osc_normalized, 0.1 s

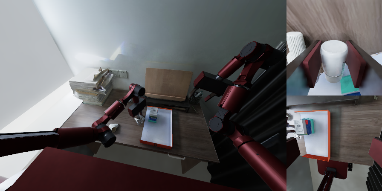R 573 -238 310, 11 25 -96, -1 -97 -26, 92. L 577 129 19, -8 -16 -98, 88 -48 1, 29. Base. Head 10 42. Camera 94 11 704, 73 13 -67, 18 -98 0

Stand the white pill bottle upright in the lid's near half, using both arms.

[0.000, 0.000, 0.000, 0.000, 0.000, 0.000, -0.99, 0.002, -0.001, 0.012, 0.000, 0.000, 0.000, 0.50, 0.000, 0.000, 0.000, 0.000, 0.000]
